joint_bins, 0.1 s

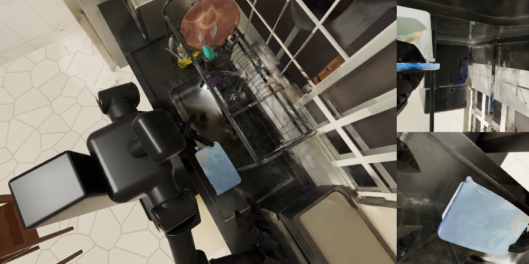R joints 17 -50 -19 -80 6 -57 87, 259 -398 161, 4 54 -84, 84 44 33, 80. L joints 13 17 -23 -79 81 31 -41, 292 -36 98, 53 -84 6, 2 9 100, 10. Camera 118 -183 1310, 12 21 -97, 87 -49 0

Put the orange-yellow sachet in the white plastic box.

128 128 128 128 128 128 128 199 126 130 125 130 129 127 127 84
